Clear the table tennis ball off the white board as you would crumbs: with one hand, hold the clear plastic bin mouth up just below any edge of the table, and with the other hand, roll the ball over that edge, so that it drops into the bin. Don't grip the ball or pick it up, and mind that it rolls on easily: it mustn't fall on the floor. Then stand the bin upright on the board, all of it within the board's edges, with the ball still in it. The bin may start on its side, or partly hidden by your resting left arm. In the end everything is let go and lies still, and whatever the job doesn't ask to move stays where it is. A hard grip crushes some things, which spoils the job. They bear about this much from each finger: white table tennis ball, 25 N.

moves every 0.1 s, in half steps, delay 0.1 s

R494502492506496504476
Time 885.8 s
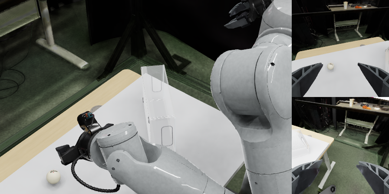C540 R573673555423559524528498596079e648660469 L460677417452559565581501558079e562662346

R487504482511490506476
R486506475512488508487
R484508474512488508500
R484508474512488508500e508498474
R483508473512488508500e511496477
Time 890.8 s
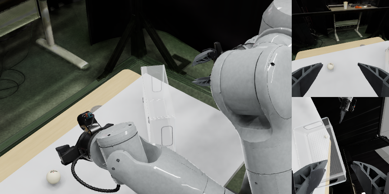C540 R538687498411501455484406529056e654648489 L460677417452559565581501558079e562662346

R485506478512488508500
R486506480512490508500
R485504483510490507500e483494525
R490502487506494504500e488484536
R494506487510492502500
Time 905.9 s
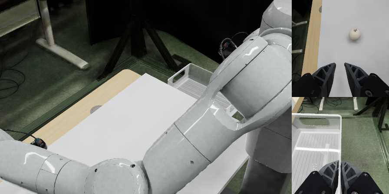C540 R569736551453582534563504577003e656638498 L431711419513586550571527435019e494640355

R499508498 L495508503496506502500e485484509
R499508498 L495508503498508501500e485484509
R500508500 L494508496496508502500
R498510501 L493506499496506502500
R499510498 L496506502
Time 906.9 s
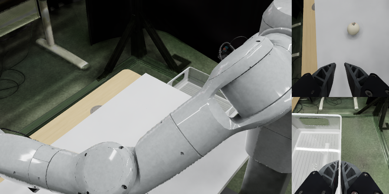C540 R569740550453582534563504577003e654641497 L429714420516588546563527427019e490637361

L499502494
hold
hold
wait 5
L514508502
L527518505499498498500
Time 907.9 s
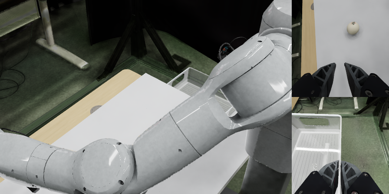C540 R568741551453582534563504577003e654641497 L429714419516588545563526427019e490637360

L541526508498496496500
L548528509
L552530507498498496500
L552530507498496496500
L543528513
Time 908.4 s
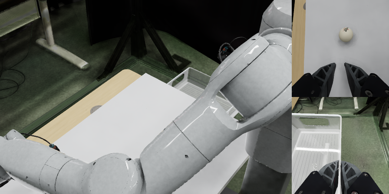C540 R568741551453582534563504577003e654641497 L439721421516589544566523428019e494639354

L540526515499498498500
L530520517
L524516520
L520510519
L520506519
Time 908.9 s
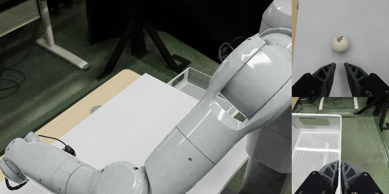C540 R568741551453582534563504577003e654641497 L447726424516589543567522429019e497641352

L518502520
L519500522
L518500520
L520502519
L520502519
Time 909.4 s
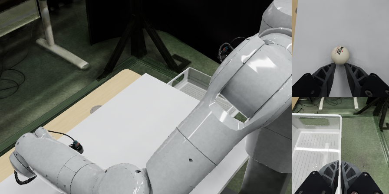C540 R568741551453582534563504577003e654641497 L452726428516589543567522429019e498642352

L520500519
L521500521
L521500521
L522500523
L521500521
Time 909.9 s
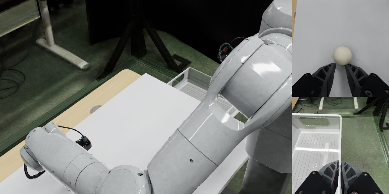C540 R568741551453582534563504577003e654641497 L456726433516589543567522429019e499643351

L522500523
L522502523
L524500524
L524500524
L525500526502502499500
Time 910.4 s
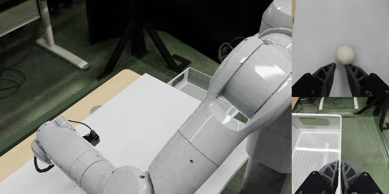C540 R568741551453582534563504577003e654641497 L461726438516589543567522429019e500645352

L525500526
L525500526
L525500526
L528500527
L528500527
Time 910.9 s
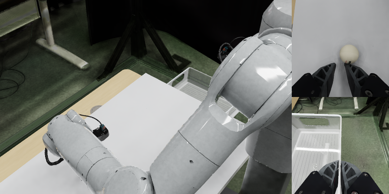C540 R568741551453582534563504577003e654641497 L467727444517588544567522429019e501646353

L529500529
L529500529501500497500
L529500529
L529500529
L529498530
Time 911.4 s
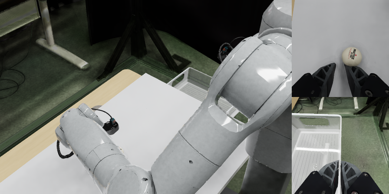C540 R568741551453582534563504577003e654641497 L474727450518588544568521429019e502649356

L530498532
L530498532
L530498532
L530498532
L531498534
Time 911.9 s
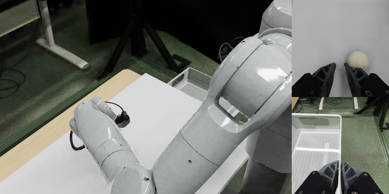C540 R568741551453582534563504577003e654641497 L482727457518588543567521429019e504651359

L531496534
L531496534
L529498535e514518520
L531498534502500499500e515518522
L533496533
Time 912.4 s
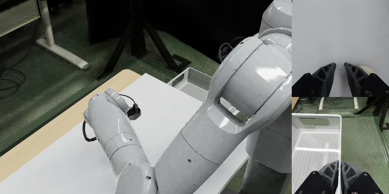C540 R568741551453582534563504577003e654641497 L491727466518588544567521429019e506655364

L530498532
L533498533
L531498534502502499500
L531498534
L530498532
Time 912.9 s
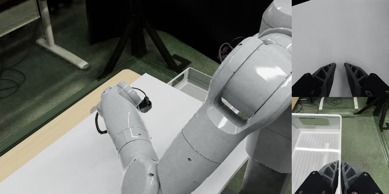C540 R568741551453582534563504577003e654641497 L498727472519588544567521429019e508658368

L530498532
L530498532
L530498532
L530498532
L529498535
